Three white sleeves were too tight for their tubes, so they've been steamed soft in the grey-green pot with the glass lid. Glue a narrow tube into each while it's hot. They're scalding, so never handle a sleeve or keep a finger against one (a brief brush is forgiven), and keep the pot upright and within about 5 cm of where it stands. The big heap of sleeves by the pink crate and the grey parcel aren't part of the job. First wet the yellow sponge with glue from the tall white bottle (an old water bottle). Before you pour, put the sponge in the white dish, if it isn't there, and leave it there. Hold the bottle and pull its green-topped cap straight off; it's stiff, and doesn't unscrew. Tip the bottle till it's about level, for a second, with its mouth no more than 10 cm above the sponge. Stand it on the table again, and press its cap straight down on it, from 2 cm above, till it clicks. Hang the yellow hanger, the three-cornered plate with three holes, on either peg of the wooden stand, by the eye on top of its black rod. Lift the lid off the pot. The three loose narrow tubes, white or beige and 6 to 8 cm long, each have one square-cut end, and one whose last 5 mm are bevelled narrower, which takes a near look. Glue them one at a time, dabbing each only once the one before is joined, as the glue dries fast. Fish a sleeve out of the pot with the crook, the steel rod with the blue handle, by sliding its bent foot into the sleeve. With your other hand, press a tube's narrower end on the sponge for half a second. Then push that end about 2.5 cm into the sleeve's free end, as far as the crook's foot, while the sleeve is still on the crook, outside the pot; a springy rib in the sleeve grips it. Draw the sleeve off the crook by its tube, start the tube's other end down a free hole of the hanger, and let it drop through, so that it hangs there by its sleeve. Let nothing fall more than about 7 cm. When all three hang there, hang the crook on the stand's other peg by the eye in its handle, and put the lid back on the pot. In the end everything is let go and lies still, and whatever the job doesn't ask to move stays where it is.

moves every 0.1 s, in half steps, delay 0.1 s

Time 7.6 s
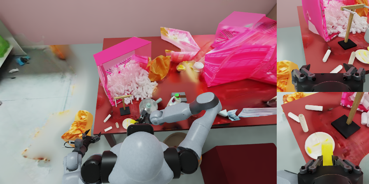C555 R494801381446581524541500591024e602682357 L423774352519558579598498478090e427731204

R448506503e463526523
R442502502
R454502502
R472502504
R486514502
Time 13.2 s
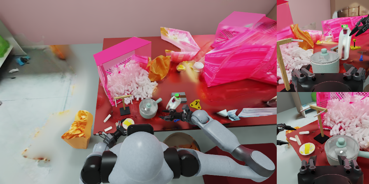C555 R545762382426556538553512584058e642697276 L491769366564523573574509433090e422753225

R566456513503508510500 L561496522504508499500
R546470510503506508500 L541498517502506502500
R545470508503504508500 L542496515502506500500
R553462507503504510500 L551500519502508502500
R568456511503508510500 L561498522504510501500
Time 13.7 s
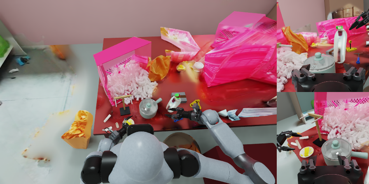C555 R558753383423550540554516583058e640703266 L502768370568522570569511429090e424760234

R545470508503506506500 L543496517504506499500
R546472512503506508500 L545498516502506500500
R556468513503504510500e496498488 L557500521502508502500e499526555
R565466520505506509500e497498490 L564494524504510501500e496526563
R558480529509506509505 L566498524504510501500
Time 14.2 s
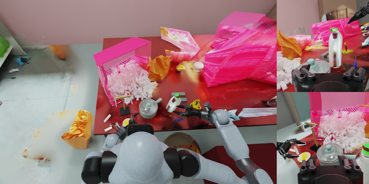C555 R571745385421543545556518581058e639705261 L515768375572520566565514425090e426767245

R553490537513506508505 L568498525504510501500
R547498538511504507500 L563498522504510501500
R539508547513504506500 L560500524502510502500e503518566
R534520558517504506500 L560502526500508502500e500516573
R532528560517504506500 L560502526503510504500
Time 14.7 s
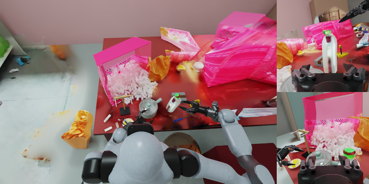C555 R582743395420531552557511581063e640703266 L530767381577520560558517420090e429772260

R530530561517502504505 L558504527501510504500
R528534563516502502505 L555508531499508504500
R531536565516504502500 L555508531499508504500e506504578
R524530541510504501500 L537506521498506502500e488498562
R514522512 L538510527499508504500
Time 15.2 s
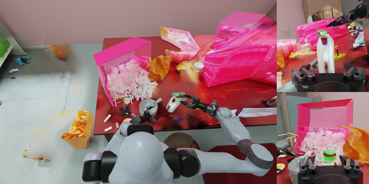C555 R587749411420519557558500581068e643693283 L543768388581522555552518416090e432775278

R504508501 L549518536495510507500
L549512538495510507500
L548514540493510507500e510488589
L548518542491510507500e506482594
L544518543495508509500
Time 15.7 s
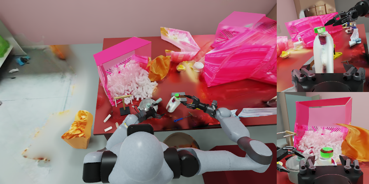C555 R589751412421519558559499581068e643691287 L554771396584529547544516412090e435774295

L527512525497506504500
L523512519496504503500e496484549
L523512521495504505500e493478553
L521512519497506506500
L518508516
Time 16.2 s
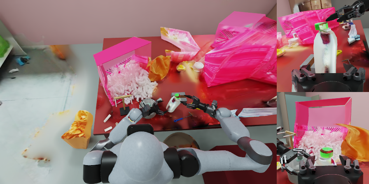C555 R589751412421519558559499581068e643691287 L561774403585534541539514409090e436770310

L516508512498502502500
L513506510e489480538
L511504509498502502500e481476541
L507506509
L509504507498504502500
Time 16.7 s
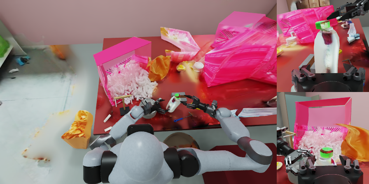C555 R589751412421519558559499581068e643691287 L565775406585536539537513408090e436766318

L509506507
L505504507e490482528
L504502501e487484522
hold
hold
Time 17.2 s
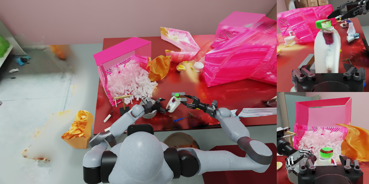C555 R589751412421519558559499581068e643691287 L566776407585536538536512407090e435763322

hold
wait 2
R487502510 L519506508
R474506518 L540514513
R468508518 L548518514
R472508514 L538518513e522482531
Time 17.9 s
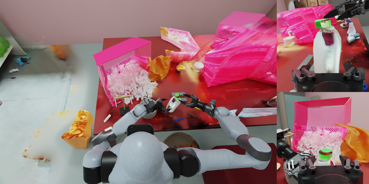C555 R586751415421519559559499580068e643689290 L571777409585536538536512407090e439763324

R475506511 L528516514e511478535
R484504504 L517510508
R486504502 L515508504
R489504506 L517506506
R487502506 L517504506e505484522
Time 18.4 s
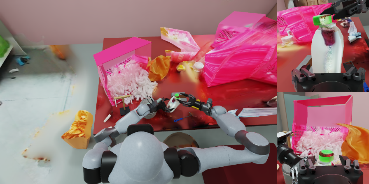C555 R582752417421519558559499580068e642686295 L577780411585537538536512407090e442760329

R488502504 L515504504e499482524
R490502503 L511506505
R490502503 L511508505
R490502503 L513504504
R490502503 L512504502e502486518
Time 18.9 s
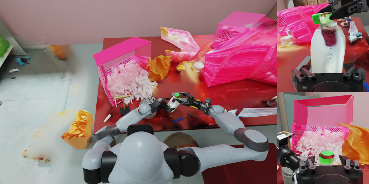C555 R580753419421519558559499581068e642684298 L580782413585537538536512407090e443758332

R494502501500498500460 L508502501500500502460e498486516
R496500499500498500460 L500502500500502502460
R498500498500500500460 L498500500500500500460
R498500498500500500460 L500502500500500500460
R498500498500500500460 L500502500500500500460
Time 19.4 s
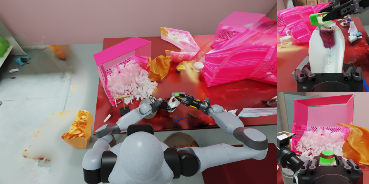C555 R579753419421519558559499581042e641684299 L581782413585537537535513407081e444756334

R500500498500498500460
hold
hold
hold
hold
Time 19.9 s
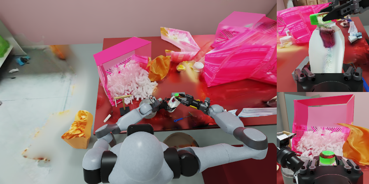C555 R579753419420519558559499581042e641684299 L581782413585537537535513407081e444756334

R498488500 L498510500
R496476503 L496518501
R496464503 L496518501
R495454505 L492518503
R493444507504500503490 L492512503e488486516
R491434507506500503490 L491506505e485480520
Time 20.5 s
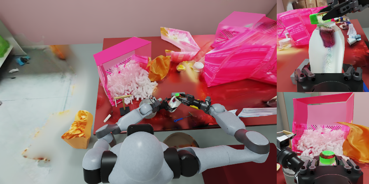C555 R580751418421522557559501581042e642685296 L583780412587534537535512407081e444756334

R489434506509498505490 L487516506499498506490
R487440506509498505490 L484528504499498506490
R487446506507498505490 L482538502497498508490
R485446506509498505490 L482542502497498508490
R485446508509496505490 L480544503495496509490e487488510
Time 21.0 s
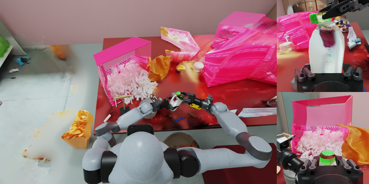C555 R581746418422523558560501580042e643688291 L584775412587532537534513407081e443753337

R485446508509496505490 L480546503495496509490e485486512
R494476503 L498506500
R498488498
R498490500
R498494500
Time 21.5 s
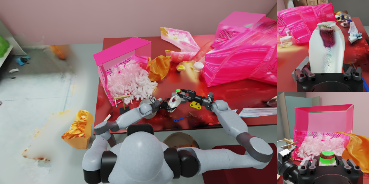C555 R579738419420519557558499581042e643688290 L581782413585536538536512407081e441752338

hold
hold
L496480497
L493458495498500500490
L477456475489502495490
L464460456483502492490
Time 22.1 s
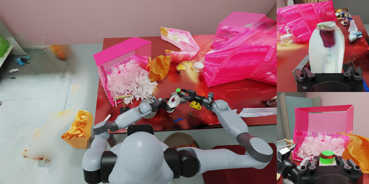C555 R579738419420519557558499581042e643688290 L579779412585539537536510407081e438751338

L464478456485502494490
L465480452485502492490
L461476449483502490490e445498481
L462480455483502492490e448494485
L461482453485502494490
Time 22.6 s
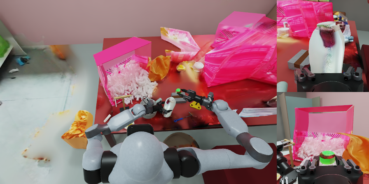C555 R579737419420519557558499581042e643688290 L568776401586540530536493407081e426752333

L460478445483502492490
L461482451483502494490
L463478452483502492490e453490480
L457476449481502492490e445486477
L460484455485502494490
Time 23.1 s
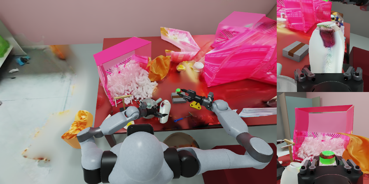C555 R579737419420519557558499581042e643688290 L555774389588542522535474410081e413751326

L462482455487500494490
L453484452483500492490
L458486459485500494490e449476479
L457488463489498493490e445470479
L450488458489498493490
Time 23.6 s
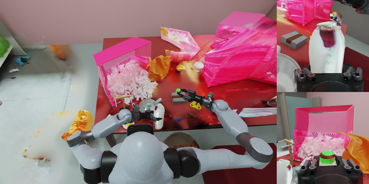C555 R579737419420519557558499581042e643688290 L544773380590541518534461415081e400748318

L457492463489498495490
L455492468491496493490
L447492467491494493490
L450498472491496495490e453468466
L452494476495494495490e455464466
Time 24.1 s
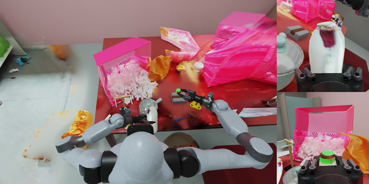C555 R579737419420519557558499581042e643688290 L530775373590540518537451421081e388741308

L444498475495492495490
L450502474496494497490
L451502478497492496490
L443498481497490494490
L447504481496492497490
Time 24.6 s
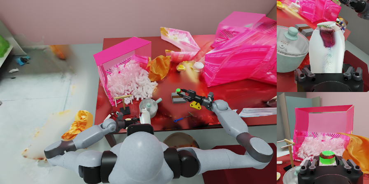C555 R579737419420519557558499581042e643688290 L515777368589539524542448426081e379733298

L448504485497490496490
L443502483499490494490
L447506481497492496490
L447506483496490497490e480468454
L443504481495488495490e480464452
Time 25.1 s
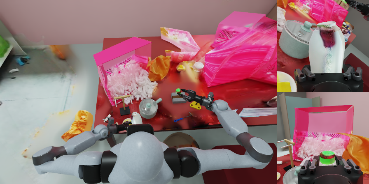C555 R579737419420519557558499581042e643688290 L501780365587538530548445431081e372724288

L455504484495490495490
L476510485489492493490
L488514483480490488490
L500522482472486486490
L515526480470486484490
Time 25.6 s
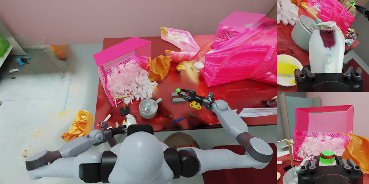C555 R579737419420519557558499581042e643688290 L492785362586537535551435444081e370720281

L526524480468488484490
L524524483468488484490
L521520487468488484490
L521520487468488484490
L513508494483494490490e509522491
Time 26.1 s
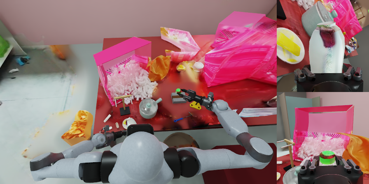C555 R579737419420519557558499581042e643688290 L496792360586536535546414476081e372725280

L514502496480494488490e509520491
L514496502472488486490
L518490502470488484490
L520480499470488484490
L521472503470488484490
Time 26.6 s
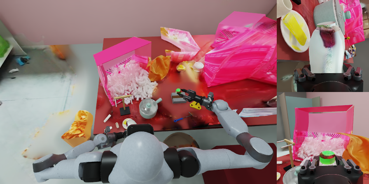C555 R579737419420519557558499581042e643688290 L498794360587536534539408499081e373729279

L521468503469488482490
L514474502484494488490
L510482501
L506488499
L506488499
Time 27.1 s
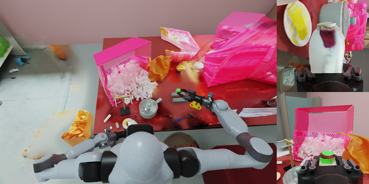C555 R579737419420519557558499581042e643688290 L500792360587535534531407517081e374730279

L506488499
L506488501
L506488501
L506490499
L506492499
L504492501
L504492501
L504492501
L504492501
L504492501
L504492501
L502494500
hold
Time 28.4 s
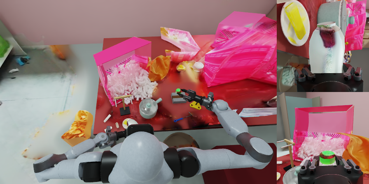C555 R579737419420519557558499581042e643688290 L501790360588534534530406517081e374730279

hold
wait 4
L496508499513504506490
L492516497528510512490
L487522496532512514490
L485522496530512516490
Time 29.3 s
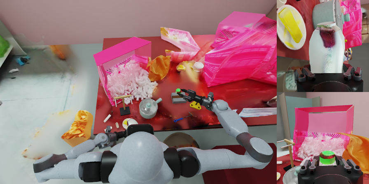C555 R579737419420519557558499581042e643688290 L500791360588534534535406502081e374729279

L484510498530512516490
L484498502532512514490
L483488506534512514490
L485482508534514514490
L483474510534514516490
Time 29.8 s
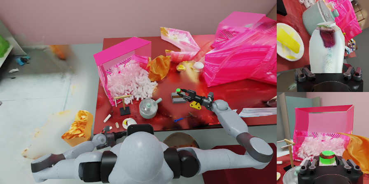C555 R579737419420519557558499581042e643688290 L497791359587535534546416471081e372726279

L484470514534512516490
L484466516534512514490e493482493
L484464518534512514490e493484493
L495468521530512512490
L507468521526514511490
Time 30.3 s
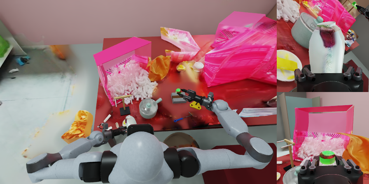C555 R579737419420519557558499581042e643688290 L493784361586537534550437440081e371723280

L537470521519514506490
L559474522510512503490
L555482517506508501490
L555482517506508501490
L563486516504512503490
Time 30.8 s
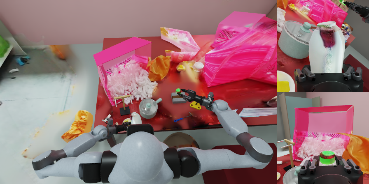C555 R579737419420519557558499581042e643688290 L503779365588537529546445431081e374729285

L559482516504510501490
L557484521504508501490e537550535
L563488520504510503490e542552543
L559482520506510501490
L555484523506510501490
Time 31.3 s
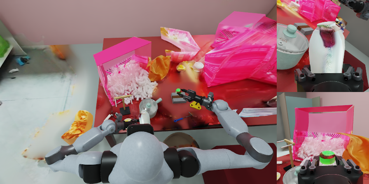C555 R579737419420519557558499581042e643688290 L519775367590538521540448425081e383740294

L563486520504510501490
L559484518504510501490
L559488520504508501490e533506566
L564490526506508503490e536500574
L555490521506508503490
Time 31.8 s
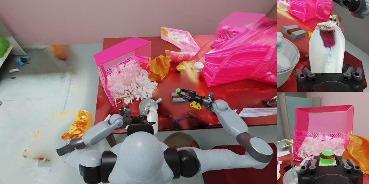C555 R579737419420519557558499581042e643688290 L534772371591538515534451420081e392746308

L551496532513506504490
L550504546517502506490
L546502542515500504490e534490556
L544504547517498504490e529484555
L547508552521500505490
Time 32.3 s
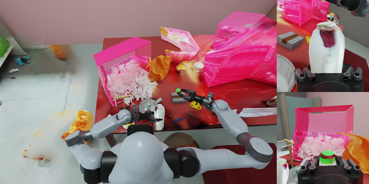C555 R579737419420519557558499581042e643688290 L547771379590540516532461414081e402747321

L544506547519500506490
L543506549519498506490
L548506556523498505490
L543504549519498504490
L541506551519498504490
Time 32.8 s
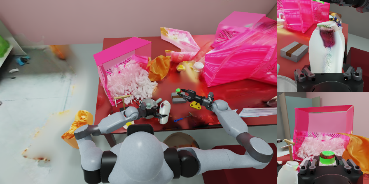C555 R579737419420519557558499581042e643688290 L559773391589540523534479408081e414746332

L546508556521498505490e548490540
L543506549519498506490e545488536
L543506551521498505490
L548506554523498505490
L543504549519498504490
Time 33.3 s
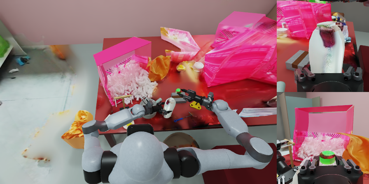C555 R579737419420519557558499581042e643688290 L570775401587539530534495406081e424745339

L541504551519498506490
L539508551519498506490
L536504546517498504490
L520504532510498503490
R500514498 L509510521506498501490
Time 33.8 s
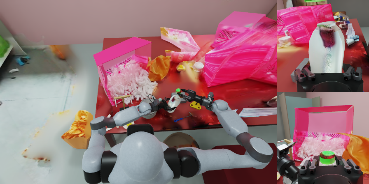C555 R579737419420519557558499581042e643688290 L580777411586537536535510407081e435744344

R502526498 L504512514
R502532498 L503516510504498501490
R504518501 L503510506
R502514502 L503508504
R502514502 L501508506
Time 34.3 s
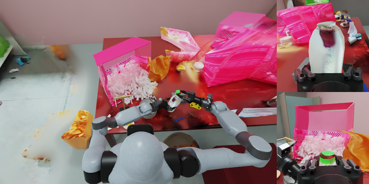C555 R579742419420518557558499581042e643687292 L581779412585537537535512407081e437744345

R502518500 L501510504
R502516500 L500508502e501492506
R502514500 L502506502e501490508
R502514500 L501506506
R502512502 L499504508
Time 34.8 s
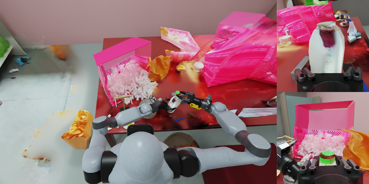C555 R579745419420518557558499581042e642686294 L581782412585537537535512407081e438743345

R502508502 L499504506
R502504502 L499502506
L499502506
L499502506
L497502504
L497502504
L498502502
L498502502
L496502503
L496502503
L498502502
L498502502
L498502502
L496502503
L496502503
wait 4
R502508500
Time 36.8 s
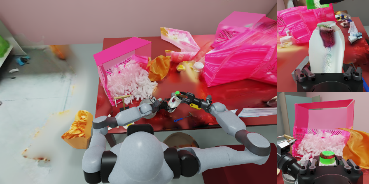C555 R579746419420519557558499581042e642686295 L581782413585536538536512407081e438743345

R502516498
R502524498
R502526498
R500528500
R500528500
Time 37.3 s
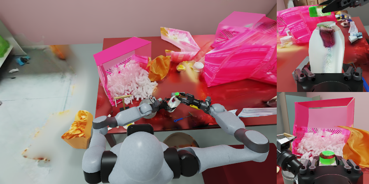C555 R579750419420518557558499581042e642685298 L581782413585536538536513408081e438743345

R504538497
R507548495
R509560493496500497490 L504500497
R513570488493502495490 L503502496
R513562488489502495490 L503502496
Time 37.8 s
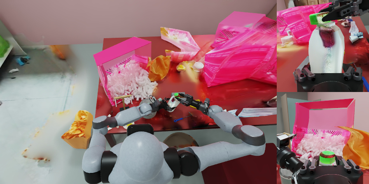C555 R578753420419512558558496582042e640683304 L580782414585537538536513408081e438743345

R514560484487502494490 L503500496
R516556484487500492490 L505500493
R516552484487502494490 L505500493
R510518485487500492490 L503500496
R506480487487500494490 L503500496
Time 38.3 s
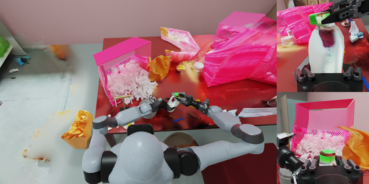C555 R578754420420514558558497581042e640684305 L581782414585537538536513408081e438743345

R505480489494502497490 L503500496
R499484496 L496502503
R496488501 L493504509
R496490501 L493504507
R496490501 L493504507
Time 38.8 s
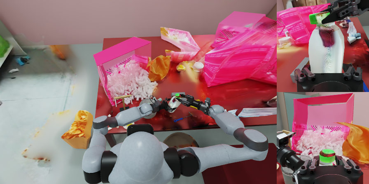C555 R580754418421520558559499581042e642685298 L582781412586536537535513407081e438743346

R496490501 L493504507
R496490501 L493504507
R496490501 L493504507
R496492501 L493506507
R496488501 L493506507
R496484501 L493506507
R496482501 L493508507
R496480501 L493510507
R496478501 L491512507
R500500500500500500490 L489514508
